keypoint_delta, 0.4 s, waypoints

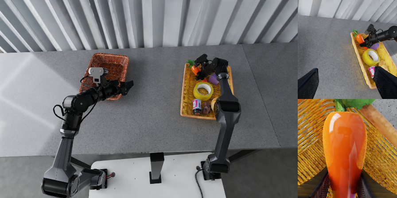R 296 919 663, -22 91 34, 79 -4 61, 32. L -122 622 415, 56 48 68, 82 -43 -37, 76. Camera 955, -2 88 48, 100 2 0

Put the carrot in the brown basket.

R503432476491474548440478510 L521493516517497469530510481
